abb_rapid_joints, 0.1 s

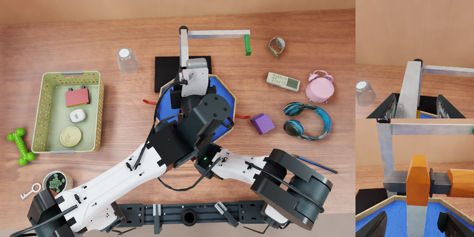R joints 55 99 38 44 61 15, 343 -29 164, 98 -14 -14, -14 -99 1, 52. L joints -56 84 71 -9 -57 -19, 341 3 340, 98 6 -20, 6 -100 0, 37. Camera 33 31 895, 32 0 -95, -2 -100 -1
T_ROB_R: MoveAbsJ [54.8,99.5,38.0,43.9,60.9,15.4], vmax, fine, tool0;
T_ROB_R: g_MoveTo 51.6;
T_ROB_L: MoveAbsJ [-56.2,83.7,70.9,-8.6,-57.5,-18.7], vmax, fine, tool0;
T_ROB_L: g_MoveTo 37.1;

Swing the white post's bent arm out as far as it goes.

T_ROB_R: g_MoveTo 51.9;
T_ROB_L: MoveAbsJ [-57.6,79.9,68.1,-10.9,-56.4,-18.8], vmax, fine, tool0;
T_ROB_L: g_MoveTo 46.4;
